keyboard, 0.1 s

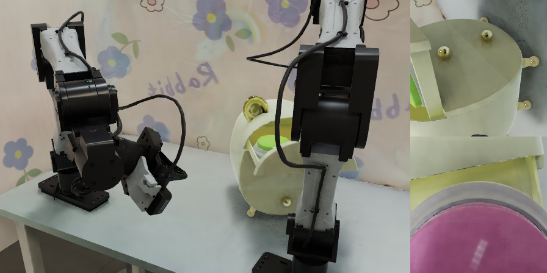R 234 280 761, 4 96 29, 99 -1 -10, 69. L -45 336 628, 79 49 37, -51 86 -2, 0. Camera 549, 0 39 92, 100 0 0

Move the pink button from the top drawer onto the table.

R> a7 r3 s3 i1 x4
